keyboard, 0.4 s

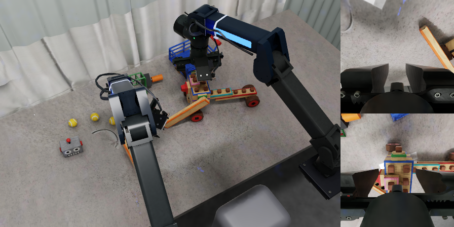R 88 882 818, 0 100 1, 99 0 16, 78. L -44 960 626, 59 80 -7, 45 -26 86, 29. Camera 1037, 0 81 59, 100 1 0

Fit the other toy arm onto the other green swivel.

R> r8 L> a32 f6 s31 i2 e12 j10
